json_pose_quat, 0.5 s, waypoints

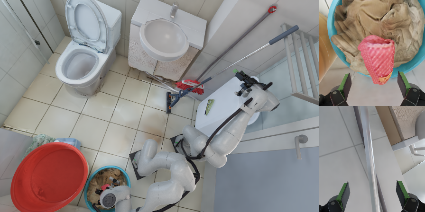R 318 -515 865, 95 -4 -31, 15 93 34, 88. L -130 577 282, 0 15 -99, -72 -68 -11, 87. Camera 27 414 1599, 26 -34 -90, -37 -90 24
{"right": {"position": [0.318, -0.515, 0.865], "rotation": [0.581, 0.166, 0.791, 0.094], "gripper": 0.088}, "left": {"position": [-0.130, 0.577, 0.282], "rotation": [0.072, -0.917, 0.391, 0.029], "gripper": 0.087}}

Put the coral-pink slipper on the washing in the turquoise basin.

{"left": {"position": [-0.133, 0.586, 0.322], "rotation": [0.076, -0.913, 0.400, 0.017]}}
